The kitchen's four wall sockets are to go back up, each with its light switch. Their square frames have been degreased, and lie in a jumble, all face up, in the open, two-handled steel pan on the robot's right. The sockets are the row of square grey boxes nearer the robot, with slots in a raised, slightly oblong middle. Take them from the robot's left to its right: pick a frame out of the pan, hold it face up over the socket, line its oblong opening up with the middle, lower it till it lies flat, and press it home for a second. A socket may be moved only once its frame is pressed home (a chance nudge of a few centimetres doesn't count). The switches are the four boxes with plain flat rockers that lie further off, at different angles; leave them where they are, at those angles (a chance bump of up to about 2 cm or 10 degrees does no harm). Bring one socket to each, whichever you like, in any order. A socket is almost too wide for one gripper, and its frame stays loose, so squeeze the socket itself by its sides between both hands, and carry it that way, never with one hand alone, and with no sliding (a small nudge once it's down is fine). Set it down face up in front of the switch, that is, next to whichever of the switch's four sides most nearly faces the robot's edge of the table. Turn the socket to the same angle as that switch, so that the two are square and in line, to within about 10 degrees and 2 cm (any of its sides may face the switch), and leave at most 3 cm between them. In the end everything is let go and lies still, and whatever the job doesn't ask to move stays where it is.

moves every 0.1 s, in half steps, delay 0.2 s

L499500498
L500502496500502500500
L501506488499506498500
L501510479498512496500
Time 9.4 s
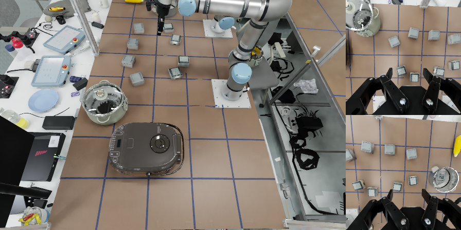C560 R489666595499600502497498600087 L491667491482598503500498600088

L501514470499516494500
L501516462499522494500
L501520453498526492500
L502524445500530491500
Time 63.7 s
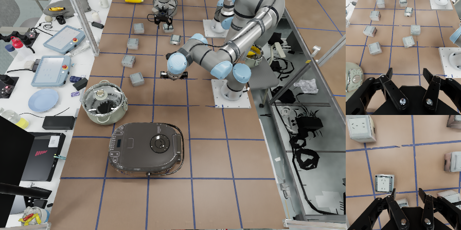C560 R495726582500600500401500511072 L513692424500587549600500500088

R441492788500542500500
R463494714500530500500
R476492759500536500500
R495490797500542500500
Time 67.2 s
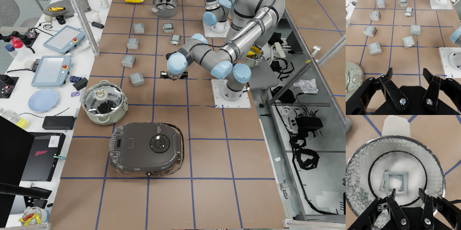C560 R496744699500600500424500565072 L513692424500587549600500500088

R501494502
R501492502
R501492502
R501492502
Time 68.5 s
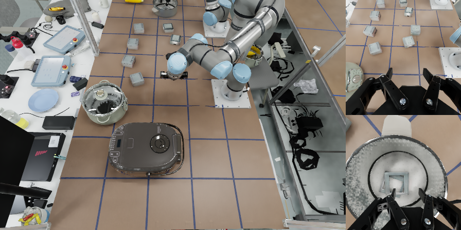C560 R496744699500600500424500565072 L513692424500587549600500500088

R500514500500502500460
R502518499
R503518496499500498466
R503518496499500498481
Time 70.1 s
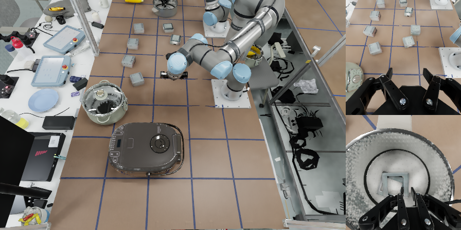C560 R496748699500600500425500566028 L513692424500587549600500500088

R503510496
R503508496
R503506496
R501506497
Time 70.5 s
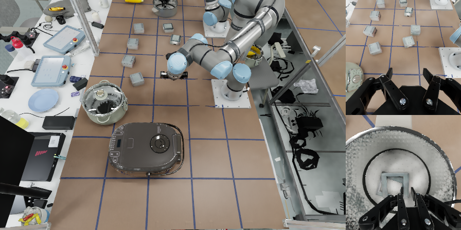C560 R496749699500600500425500566028 L513692424500587549600500500088

R501504497
R501504497
R501504497
hold
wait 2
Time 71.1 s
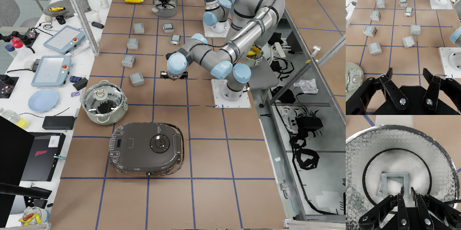C560 R496750699500600500425500566028 L513692424500587549600500500088

hold
hold
R500498500500500500472
R500498500500500500472
R500498500500500500472
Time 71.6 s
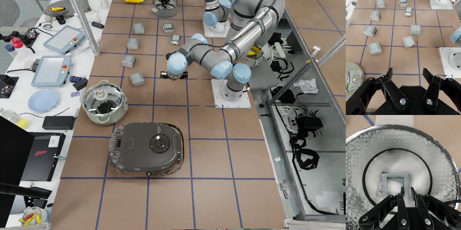C560 R496750699500600500425500566028 L513692424500587549600500500088

hold
R500488500500500500482
R500478500500500500485
R500454500501502502485
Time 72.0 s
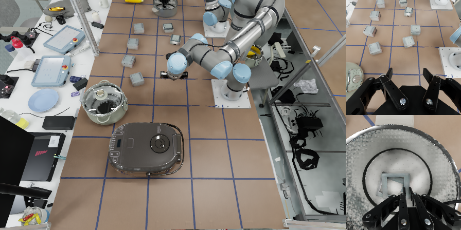C560 R496750698500600500425501566015 L513692424500587549600500500088

R498430501501504502485
R499404494501512502490
R501384488500520500490
R504374471500528500490
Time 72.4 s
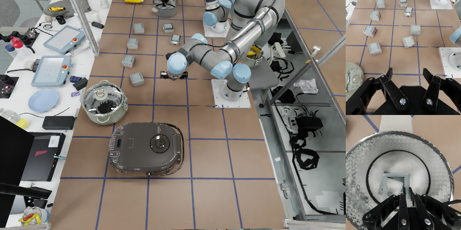C560 R496746698500600500425500566016 L513692424500587549600500500088

R505368455500532500490
R508374436500536500490
R512380420501536502490
R510412435501528502490
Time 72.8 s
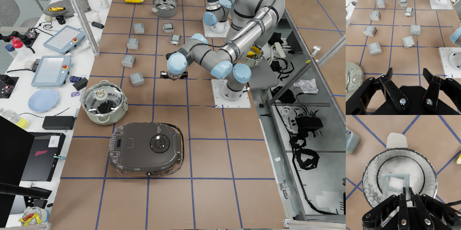C560 R497732695500600500432501574016 L513692424500587549600500500088

R508440454501520502490
R506468472500512500490
R504484485
R501492493
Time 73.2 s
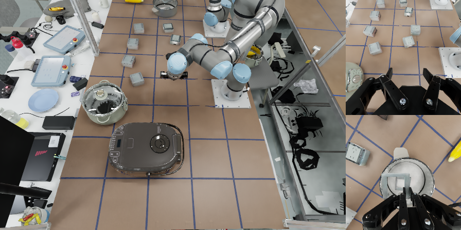C560 R498720688500600500442500581016 L513692424500587549600500500088

R500496496
hold
hold
hold
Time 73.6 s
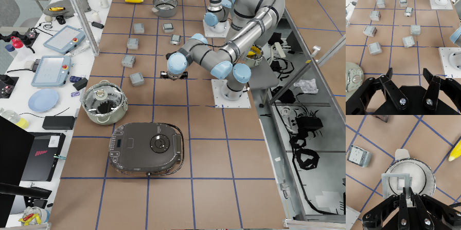C560 R498719686500600500444500583016 L513692424500587549600500500088

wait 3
R495504485500494500490
R484512436500486500490
R470524363500470500490
R467540278500454500490
R473534304500460500490
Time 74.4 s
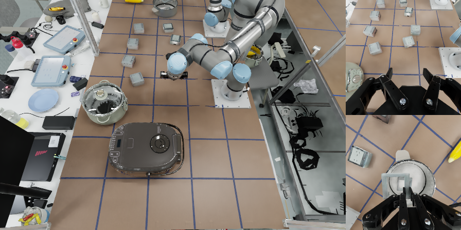C560 R497719684500600500442500581016 L513692424500587549600500500088

R485542247500448500490
R506550200500438500490
R513542251500448500490
R540548210500440500490
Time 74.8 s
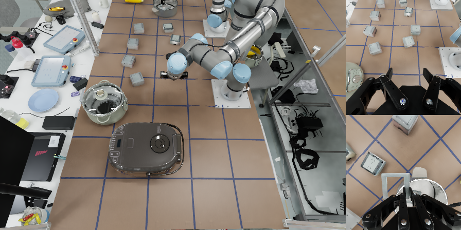C560 R493723658500600500428500569016 L513692424500587549600500500088

R538536287500454500490
R565540256500446500490
R591544241500442500490
R580536291500452500490
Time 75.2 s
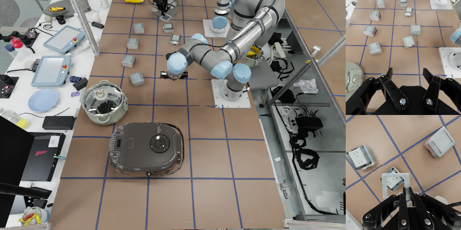C560 R496728626500600500414500551016 L513692424500587549600500500088

R599536293500450500490
R599532320500456500490
R589528354499462498490
R566520398499474498490
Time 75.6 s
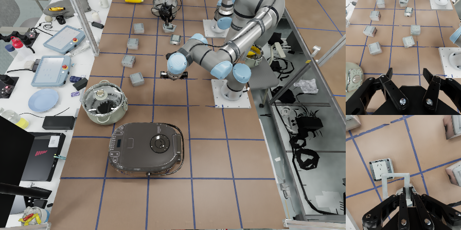C560 R505732599500600500405500531016 L513692424500587549600500500088

R543512439499484498490
R524508468500492500490
R514504484
R507502492
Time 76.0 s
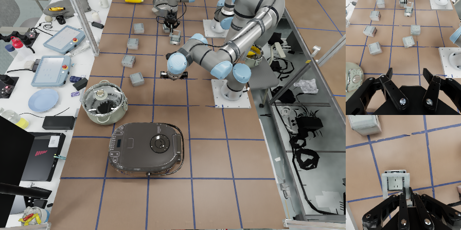C560 R513735585500600500402500519016 L513692424500587549600500500088

R505502497
hold
hold
hold
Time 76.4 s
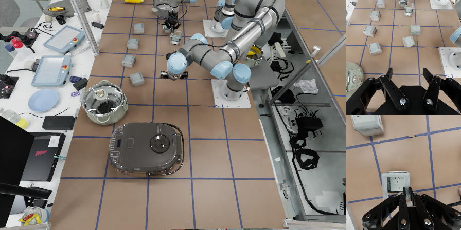C560 R515735584500600500402500517016 L513692424500587549600500500088

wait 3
R498506501
R496512502
R496516502
R498518501
R498518501
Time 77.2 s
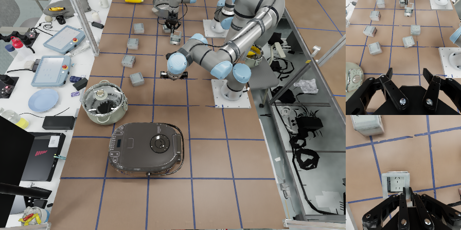C560 R515736584500600500402500518016 L513692424500587549600500500088

R500518500501500497490
R500518500
R500516500
R500516500
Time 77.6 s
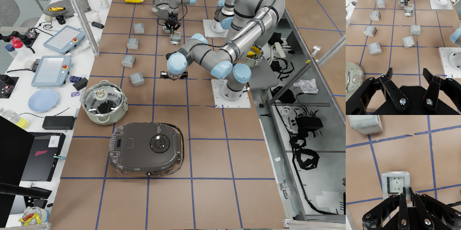C560 R514738584500600500402500518016 L513692424500587549600500500088

R500514500
R500512500
R500512500
R500510500
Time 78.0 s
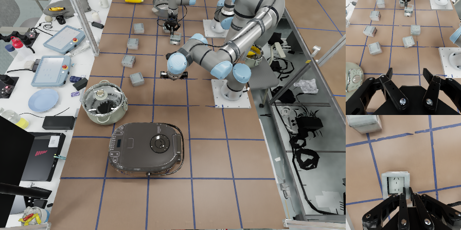C560 R514739584500600500402500518016 L513692424500587549600500500088

R500510500
R502510499
R502510499
R502510499
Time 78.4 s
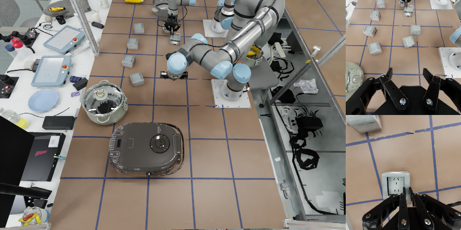C560 R514740584501600500402500518016 L513692424500587549600500500088

R500510500
R500510500
R500510500
R500510500
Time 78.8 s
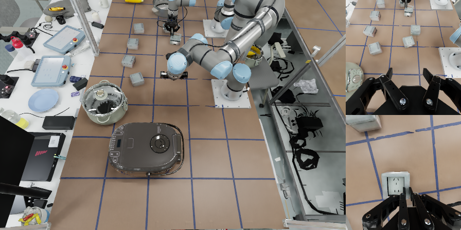C560 R514741584501600500402500518016 L513692424500587549600500500088

R500508500
R502506499
R502504499
hold
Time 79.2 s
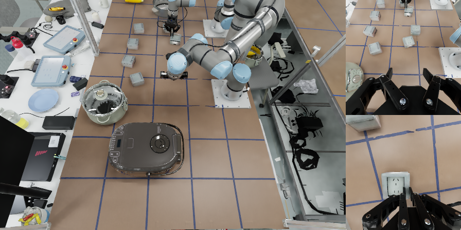C560 R514742584501600500402500518016 L513692424500587549600500500088

hold
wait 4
R499500498500500500540
R501500497499500503540
R507500496499500503540
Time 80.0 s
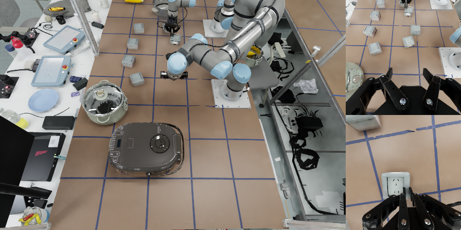C560 R515743584501600500402501518016 L513692424500587549600500500088

R514500493498500501540
R514498493498500501540
R516498492500500500524
R518498491500500500508
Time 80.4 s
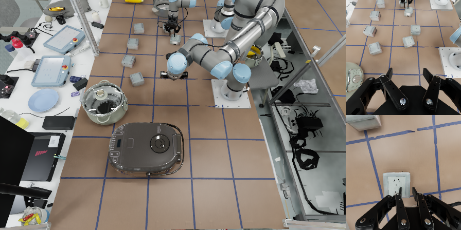C560 R515743583500600500402500518044 L513692424500587549600500500088

R518500491500500500505
R518500491
R516500492
R516500492
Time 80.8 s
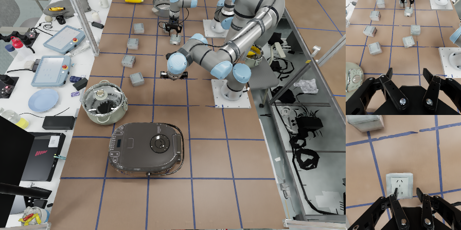C560 R517743582500600500402500517061 L513692424500587549600500500088

R514500493
R511498495
R509500496
R509500496
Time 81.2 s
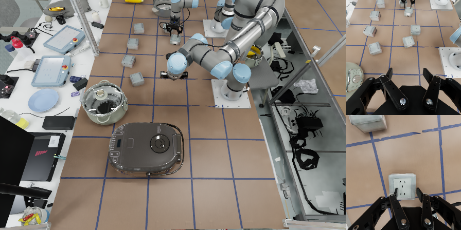C560 R519743581500600500402500517061 L513692424500587549600500500088

R509500496
R507500496
R507500496
R507500496
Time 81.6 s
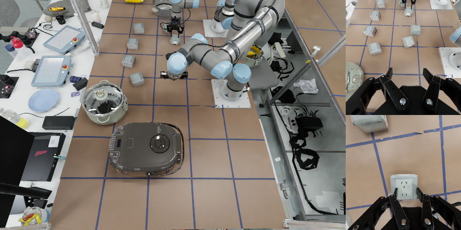C560 R521743581500600500402500517061 L513692424500587549600500500088

R507500496
R507502496
R507502496
R505502497
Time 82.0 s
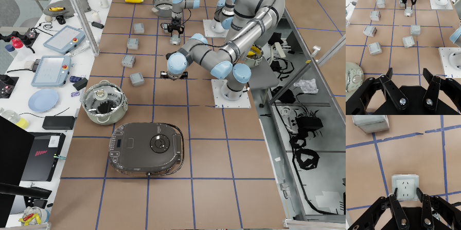C560 R522744580500600500402500517061 L513692424500587549600500500088

R505500497
R504500498
R502502499
hold
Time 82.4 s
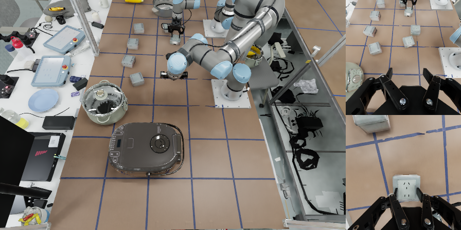C560 R522744580500600500402500517061 L513692424500587549600500500088

R500504500
R500504500
R501504502
hold
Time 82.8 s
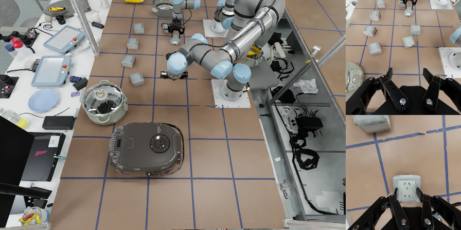C560 R523744580500600500402500517061 L513692424500587549600500500088

hold
hold
hold
hold
hold
hold
hold
hold
hold
hold
hold
hold
R499502498
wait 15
R499472512
R496444524
R493422546500496500500
R489408563501492502500
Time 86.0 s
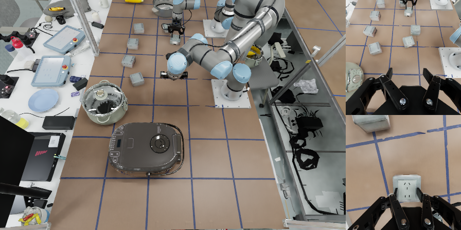C560 R523744580500600500402501517061 L513692424500587549600500500088

R488408580501488502500
R487410591501486502500
R489432572500488500500
R492452551498492501500
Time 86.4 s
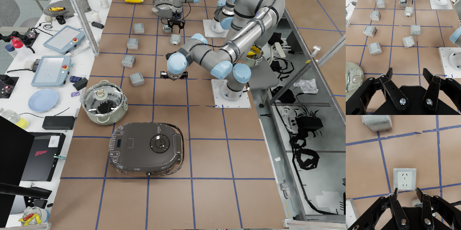C560 R522735587501600500401500515061 L513692424500587549600500500088

R494472529
R498484514
R498492505
R499494503
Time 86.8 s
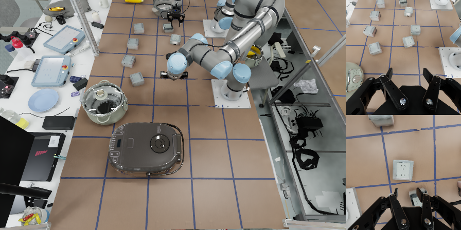C560 R521728594501600500401501511061 L513692424500587549600500500088

R498496501
hold
hold
hold
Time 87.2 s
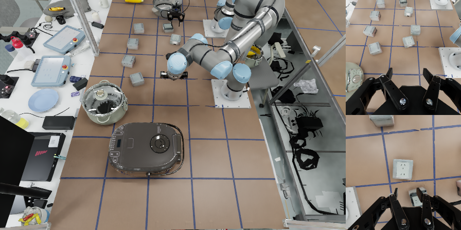C560 R521727595500600499401500510061 L513692424500587549600500500088

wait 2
R492500511502504499500
R471498541502514499500
R443494593502528499500
R414490656500548500500
R396486723500564500500
R414488692500556500500
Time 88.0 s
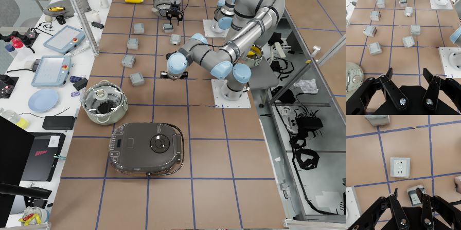C560 R517727599500600500401500516061 L513692424500587549600500500088

R417486739500566500500
R429486782500574500500
R448490735499560498500
R464490776499568498500
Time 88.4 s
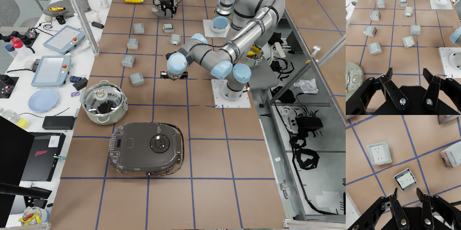C560 R506725624500600500408500540061 L513692424500587549600500500088

R483492705499550498500
R498492744500560500500
R518492768500564500500
R521494719500552500500
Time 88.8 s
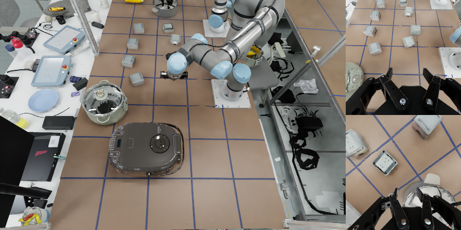C560 R500724654500600500422500562061 L513692424500587549600500500088

R535494726500554500500
R544496703500548500500
R543498668500540500500
R534500619500528500500
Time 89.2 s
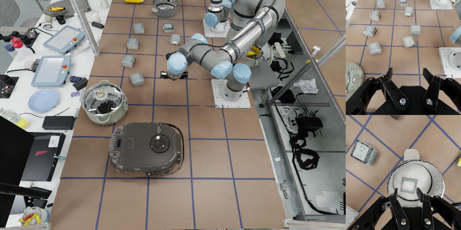C560 R502723683500600500439500579061 L513692424500587549600500500088

R522500572500518500500
R514500538499510498500
R507502519
R504502509
